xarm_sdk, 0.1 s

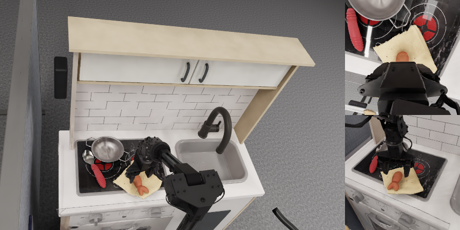R 256 24 59, -1 1 -100, 31 -95 -1, 52. Camera -203 242 891, 61 -32 -73, -19 -95 26
arm.set_servo_cartesian([256.5, 23.8, 58.6, -179.3, 0.1, 18.0])
arm.set_gripper_position(782)

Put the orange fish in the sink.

arm.set_servo_cartesian([256.2, 23.5, 49.0, -179.5, 0.3, 16.7])
arm.set_gripper_position(781)
